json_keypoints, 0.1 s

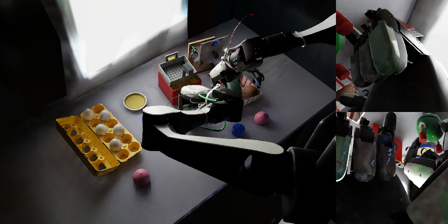R 349 -83 108, -37 43 -83, -89 10 45, 89, tips 30 129 79, 36 12 87, 23 72 13, 39 70 2, 56 70 -11. L 391 37 45, 2 -18 -98, 100 2 2, 48, tips 23 -110 78, 21 -35 81, 15 -74 14, 32 -74 2, 48 -75 -9. Camera -154 505 959, 52 -34 -78, -55 -84 0
{"right": {"points": [393.5, -134.4, 206.7, 397.7, -88.8, 83.1, 300.7, -77.6, 132.3], "thumb": [30.2, 129.1, 79.1], "index": [36.3, 11.7, 87.2], "middle": [22.7, 71.6, 12.7], "ring": [39.1, 70.1, 1.5], "little": [56.1, 69.8, -11.4]}, "left": {"points": [388.6, 58.4, 163.5, 425.0, 37.2, 46.1, 357.3, 35.9, 44.9], "thumb": [23.0, -110.0, 77.6], "index": [21.4, -35.4, 81.3], "middle": [15.5, -74.0, 13.9], "ring": [31.6, -74.4, 1.8], "little": [48.0, -74.9, -8.9]}}

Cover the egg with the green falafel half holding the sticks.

{"right": {"points": [393.4, -134.2, 206.7, 400.0, -89.0, 81.8, 298.2, -77.2, 133.3], "thumb": [30.4, 128.5, 79.2], "index": [36.4, 12.3, 87.2]}, "left": {"points": [388.4, 59.6, 159.3, 400.4, 37.5, 41.6, 380.4, 37.2, 41.3], "thumb": [22.9, -110.1, 77.6], "index": [21.4, -35.3, 81.4]}}
